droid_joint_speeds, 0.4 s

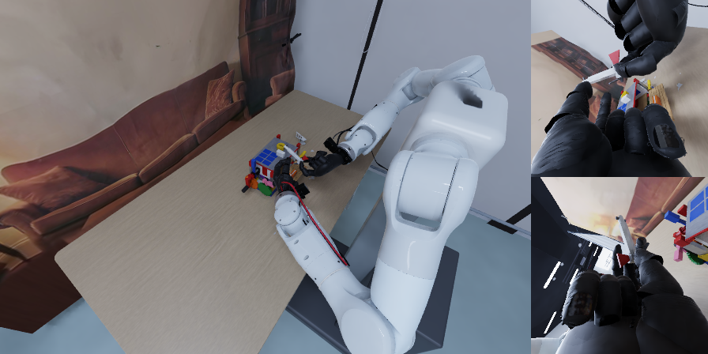R joints -44 -36 -10 -118 -162 17 8, 334 34 231, 88 34 -33, 27 -93 -26, 12, tips 13 -137 185, 8 -159 187, -6 -136 119, 4 -135 105, 26 -135 103. L joints 107 -49 -72 -115 -58 14 -8, 370 64 243, 39 -68 62, 53 -39 -75, 32, tips 13 132 192, 17 175 190, -2 143 106, 14 142 90, 40 133 86. Camera 75 610 843, 39 -54 -75, -81 -59 0

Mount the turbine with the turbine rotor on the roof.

[0.00, 0.00, 0.00, 0.00, 0.00, 0.00, 0.00, 1.00, 0.000, 0.000, 0.000, 0.000, 0.000, 0.000, 0.000, 0.000, 0.000, 0.000, 0.000, 0.000, 0.000, 0.000, 0.000, -0.05, -0.06, 0.05, -0.08, 0.01, 0.09, 0.14, 0.63, 0.000, 0.000, 0.000, 0.000, 0.000, 0.000, 0.000, 0.000, 0.000, 0.000, 0.000, 0.000, 0.000, 0.000, 0.000]
